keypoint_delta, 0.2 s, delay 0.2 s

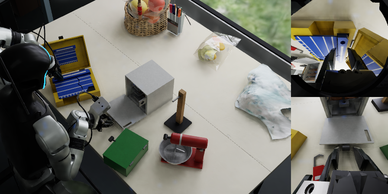R -134 1180 882, 59 64 48, 63 0 -78, 35. L -339 1149 1079, 33 93 13, -34 -1 94, 30. Camera 1200, 0 76 65, 100 0 0

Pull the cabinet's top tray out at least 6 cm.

R523476480467506514487504521 L501500501501499496498499504
